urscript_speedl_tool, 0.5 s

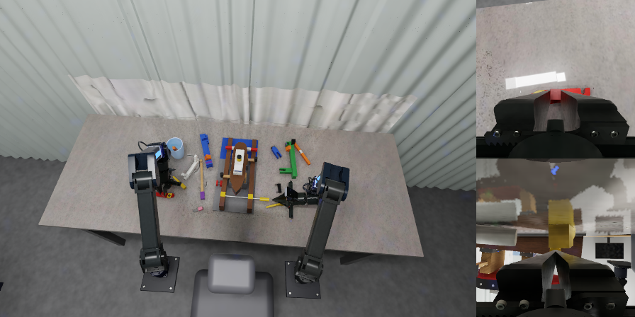R 170 1139 394, -93 35 8, -9 0 -100, 0. L -355 1145 427, -11 86 -50, -98 0 22, 14. Camera 1173, 0 88 47, 100 0 0

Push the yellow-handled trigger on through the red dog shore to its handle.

speedl(in_tool([0.000, 0.000, 0.000, 0.00, 0.00, 0.00]), a=5) # right
rq_move(255) # right
speedl(in_tool([0.000, 0.002, -0.011, 0.01, -0.02, 0.01]), a=5) # left
rq_move(255) # left
